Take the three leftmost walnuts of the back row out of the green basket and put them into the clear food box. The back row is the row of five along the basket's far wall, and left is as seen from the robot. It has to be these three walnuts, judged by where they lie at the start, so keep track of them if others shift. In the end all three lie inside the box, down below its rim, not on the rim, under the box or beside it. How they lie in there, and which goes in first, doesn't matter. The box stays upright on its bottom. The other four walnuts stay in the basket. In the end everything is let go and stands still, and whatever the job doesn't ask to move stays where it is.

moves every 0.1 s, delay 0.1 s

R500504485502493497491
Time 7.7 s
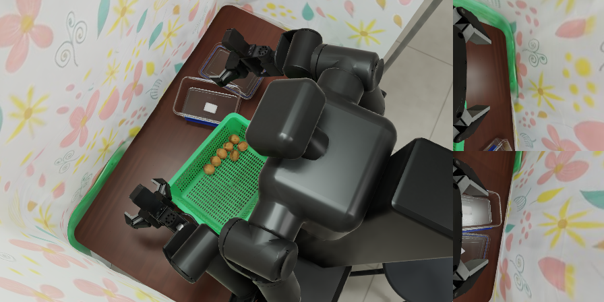C574 R492794404425560528534498594107e601785364 L440797303436560548560500580107e533787234

R499508471504485495491
R499511463504482494485
R500511463504482493490
R499510462505482493486e504490538
R498509463505482494491e497490539
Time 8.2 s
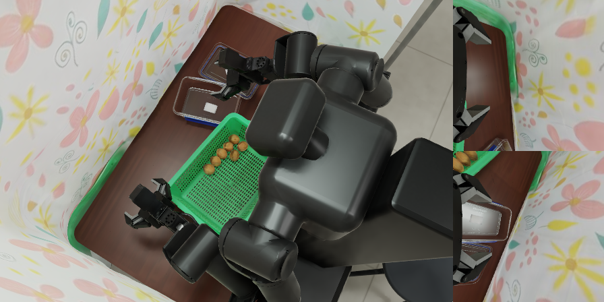C574 R492799387426567512505488599088e604782376 L440797303436560548560500580107e533787234

R499510465505482494486
R499511464505482494490
R499510464505482493486
R499510464504482493491
R497508465504482494486
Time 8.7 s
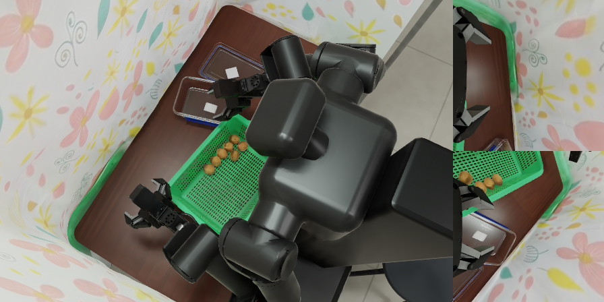C574 R492804368434575495472482594067e595779393 L440797303436560548560500580107e533787234

R498510465505482494490e462492533
R498510467507485494484
R496510472509489494489
R496508479508492495493e448489521
R496511476510493495495e445494507
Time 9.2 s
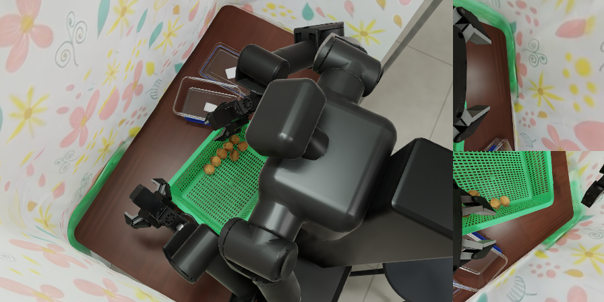C574 R492809352444582488449478583049e574776404 L440797303436560548560500580107e533787234

R495516473511495495500
R497517470510495494500
R499521471510495493500e453496489
R499525474511496494500e446480501
R499523479511496495500
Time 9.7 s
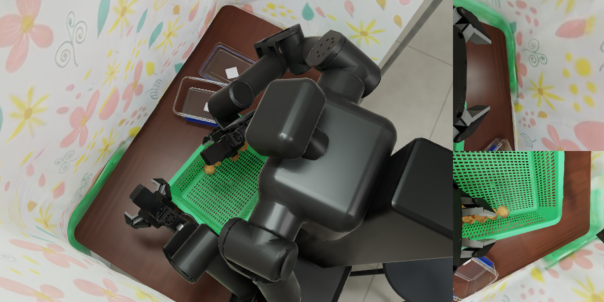C574 R491819338453588500442469575045e550774401 L440797303436560548560500580107e533787234

R499513489508496497500
R499511493505497498500e474486498
R499514492504498498500
R499514492504498498500
R500511493504499498500e483492494
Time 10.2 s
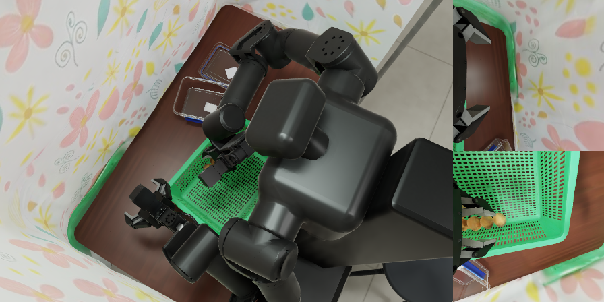C574 R491826332457590507437465569045e535768400 L440797303436560548560500580107e533787234

R500509495503499499500e481488497
R499507497503499500500
R499506497
R500506496501499499500e486489498
R500506496501499499500e483486498
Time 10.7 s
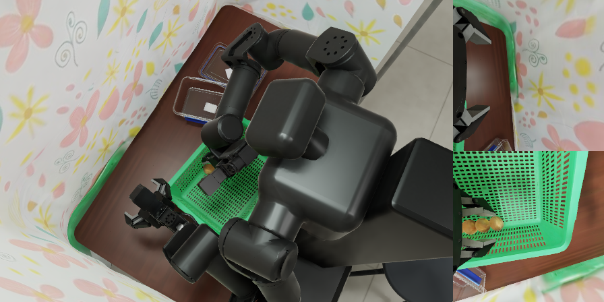C574 R491830329459591509436464567045e529765398 L440797303436560548560500580107e533787234

R498504499503499500500
R500504498
R500502499
Re494493500
Re494493500
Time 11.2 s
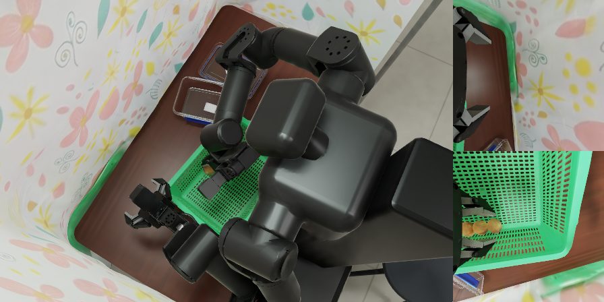C574 R491831329459591511435463566045e525762397 L440797303436560548560500580107e533787234

hold
hold
R501500498
hold
hold
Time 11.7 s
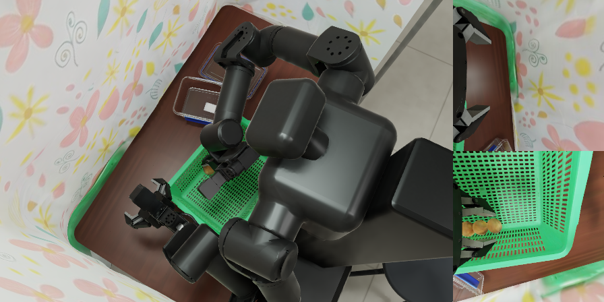C574 R491831329459590511435462566045e524760397 L440797303436560548560500580107e533787234

hold
R500503501
R499505502
R498506503e494493501
R498507504e493491501
R495505505501499500500
R496506504
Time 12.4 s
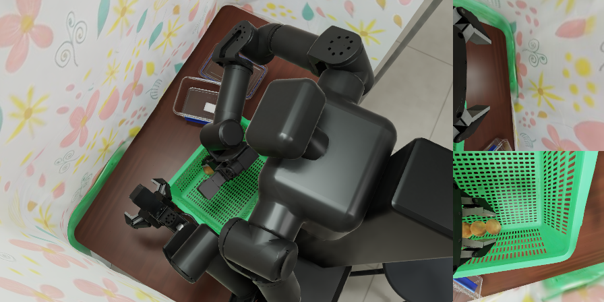C574 R490833330460591510434463566045e523759398 L440797303436560548560500580107e533787234

R496506504
R498506503
R498506503
R499505503
R500505502e497496500
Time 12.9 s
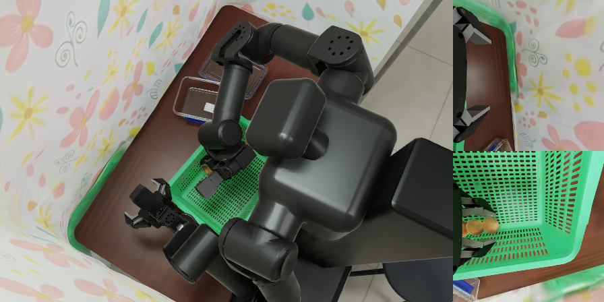C574 R489836330459591511434463566045e522759398 L440797303436560548560500580107e533787234

R500507502e497497499
R499507502
R499507501
R501507500
R501506500
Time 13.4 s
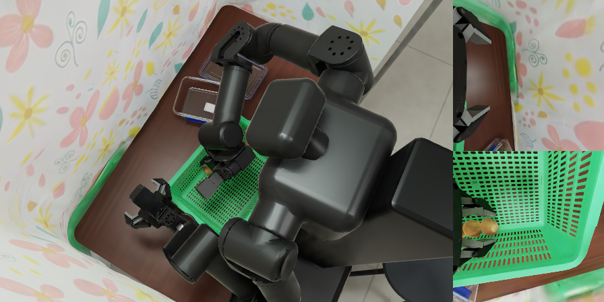C574 R489839331459591511434463565045e522758397 L440797303436560548560500580107e533787234

R501507500
R501507500
R501507500
R501505500
R501503500
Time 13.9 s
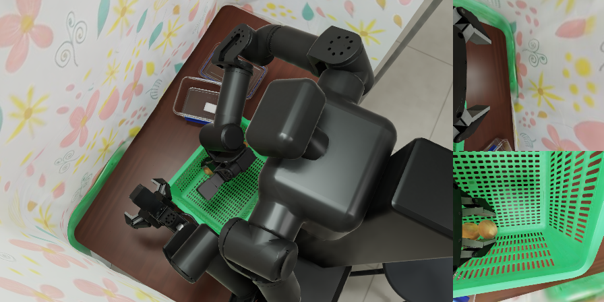C574 R490842330460591511434463565045e522760397 L440797303436560548560500580107e533787234

hold
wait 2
R499501502501501500494
R498500502501501500494
R497500503501501500460
R497499504500500500460
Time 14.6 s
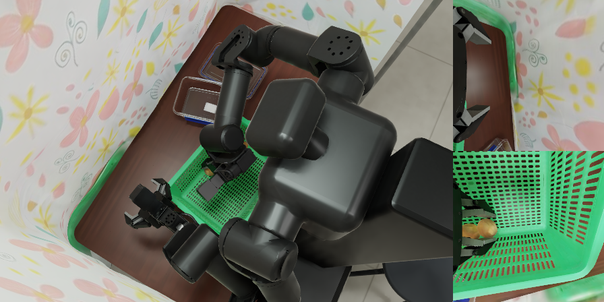C574 R490842330460591512435463566036e522760396 L440797303436560548560500580107e533787234

R498499503500500500464
R498499503501500501464
R499499501500500500464
hold
hold
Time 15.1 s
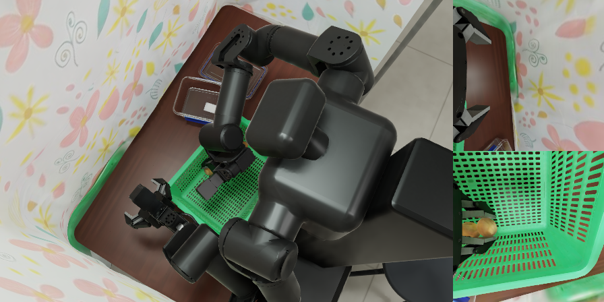C574 R489842331460591511434463566036e522759397 L440797303436560548560500580107e533787234

R498499501
R498499501
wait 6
R499477499
R499454497
R495443495497502502490
R495444497495504502490
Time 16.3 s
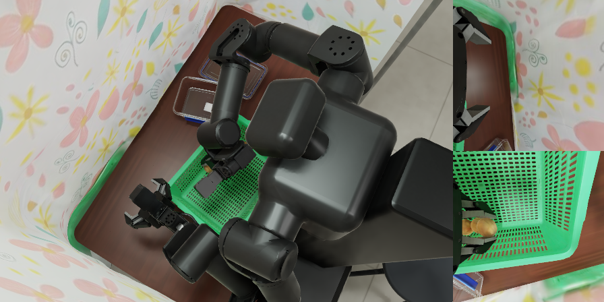C574 R489827330461591511435464567036e521754401 L440797303436560548560500580107e533787234

R492453516493506502490
R489463532492507502490e512462539
R490480539494507501490e518466539
R491492538496505502490
R493499536496505501490
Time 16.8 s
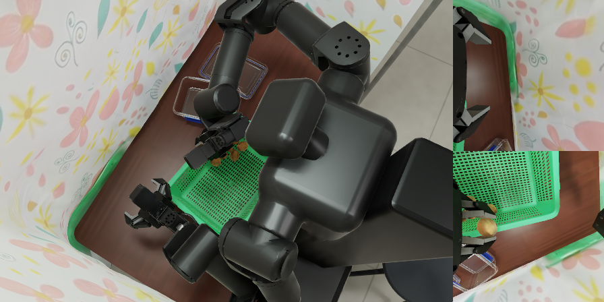C574 R485813344460592505444472578036e527741414 L440797303436560548560500580107e533787234

R496499521497503500490
R496499521497503501490
R495500529496504501490
R494500536496506500490
R496499521497504500490
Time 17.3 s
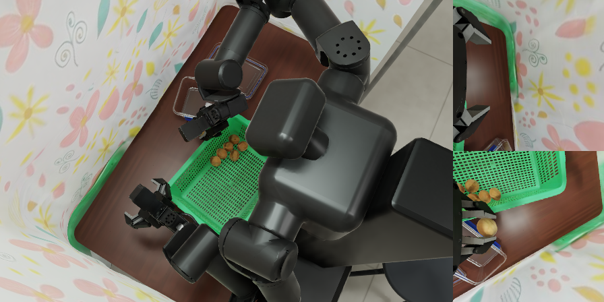C574 R482813359460592501450477584036e539738424 L440797303436560548560500580107e533787234

R495500522497503501490
R494502529496504501490
R494503537496506500490
R496502522497504500490
R496506522497504500490
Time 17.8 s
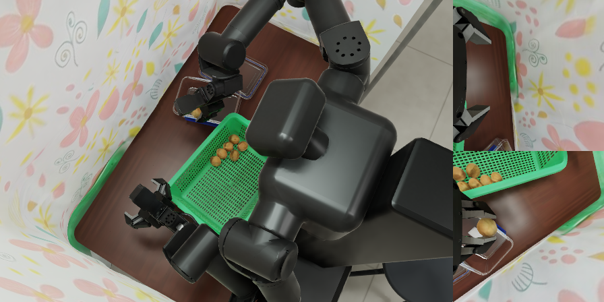C574 R479813372460592498456482588036e550735429 L440797303436560548560500580107e533787234

R495510527495504500490
R494512533496506500490
R496508521498504500490
R498509515498502500490
R497511513498502501490e509506500
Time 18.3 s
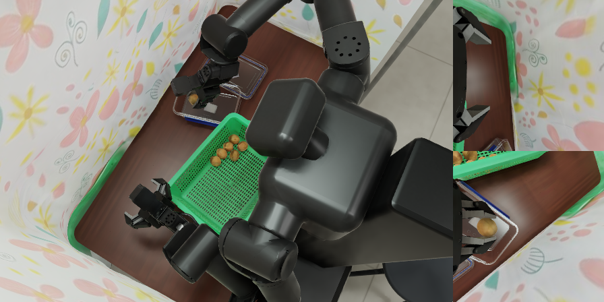C574 R476817383459591494461488591036e557734431 L440797303436560548560500580107e533787234

R499512514499503500490e508507500
R499510509498502500490
R499507508
R500506507499501500490
R500506505
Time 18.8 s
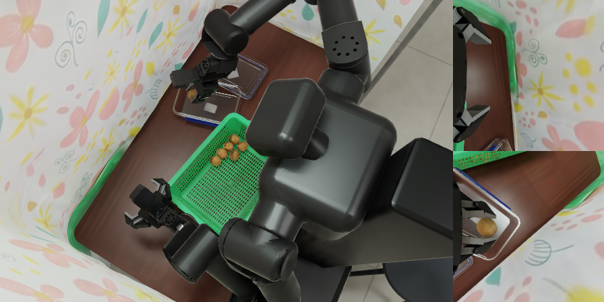C574 R475821389458591494464490593036e560736431 L440797303436560548560500580107e533787234

R500506505499501499490
R500506504
R500506504499501500490
R500505502
R501504501
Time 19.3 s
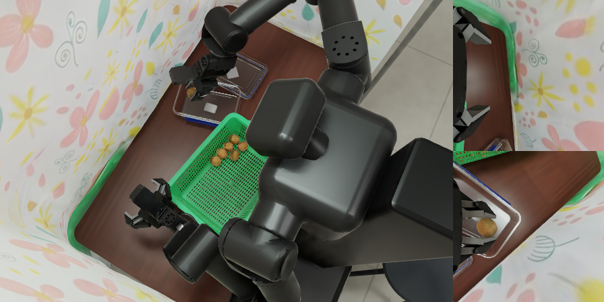C574 R475823391459591493465491593036e560736431 L440797303436560548560500580107e533787234

R501502500
R501502499
R501501499
R501501499
R501501499
R501501499
R501501499
R501501499
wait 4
R501514499
R501526499
R504525498
R502520499
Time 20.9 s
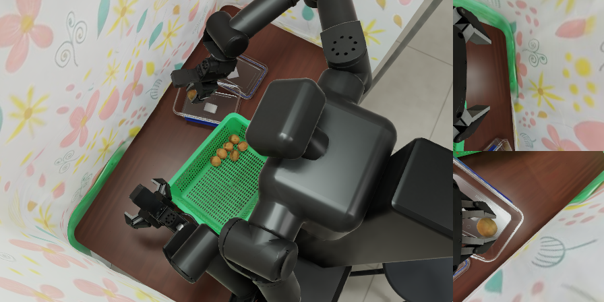C574 R476831391459591493465491593036e560739430 L440797303436560548560500580107e533787234

R500517500
R501516499
R501513499
R501511499
R500509500
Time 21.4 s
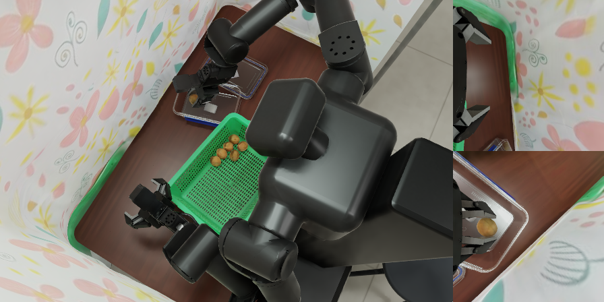C574 R476838391459591493465491593036e559742429 L440797303436560548560500580107e533787234

R500505500
R500504500
R499506500
R500507500
R500507500
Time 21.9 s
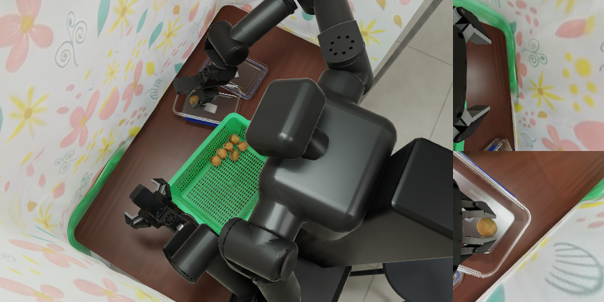C574 R476841391459591493465491593036e558743429 L440797303436560548560500580107e533787234

R500504500499500499514
R500502499499500499509
R499500500500500500507
hold
hold
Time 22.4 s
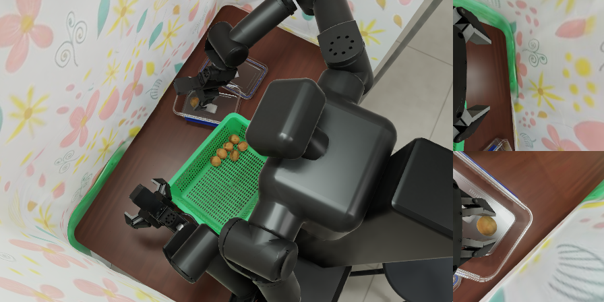C574 R476842391459591492465492593044e558742429 L440797303436560548560500580107e533787234

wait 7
R500476501
R500451500
R495436500502498502500
R496437499505495501500
R502445484507493501500
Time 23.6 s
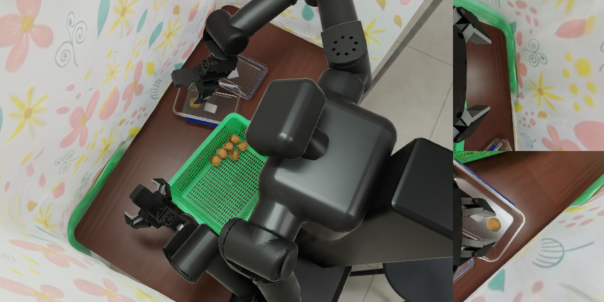C574 R477821391461592494463490592044e559736431 L440797303436560548560500580107e533787234

R506451470508492502500e491495500
R511473462506492501500e487506496
R511491462504493501500
R515500463503494499500
R512501473502496499500
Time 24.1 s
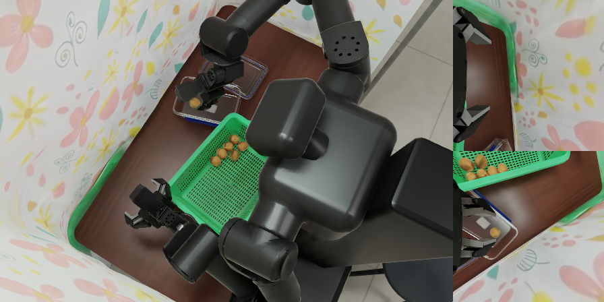C574 R481808375459591501453478586044e553735430 L440797303436560548560500580107e533787234

R511501474503496499500
R513501468504495499500
R515501462503493499500
R511501473502495499500
R511506474503496499500
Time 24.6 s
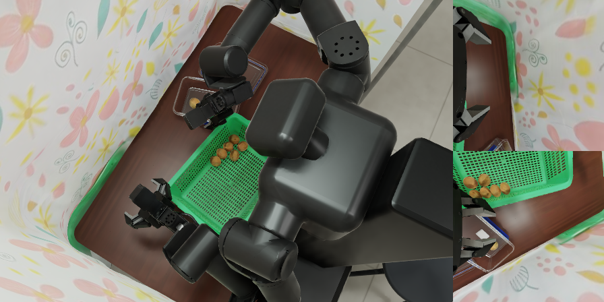C574 R487808361460592504447473580044e543739425 L440797303436560548560500580107e533787234

R512509470504495500500
R516512464504494499500
R513509474502496498500
R511516478502496498500
R509522479504496500500
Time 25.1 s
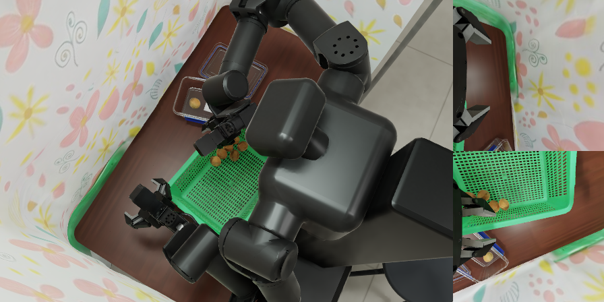C574 R491813349459591508441467574044e533745417 L440797303436560548560500580107e533787234

R513526475504495499500e477509478
R510519482503496498500e479499484
R506517489503497499500
R504518491502498500500
R506518492
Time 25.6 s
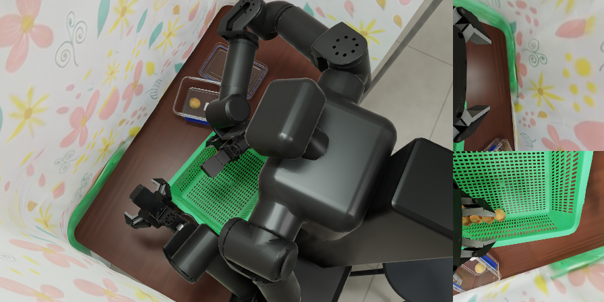C574 R494823340459590510437463568044e525748410 L440797303436560548560500580107e533787234

R505515493501499499500e490498492
R504512494e488494492
R502508497
R502507498501499499500
R503507497
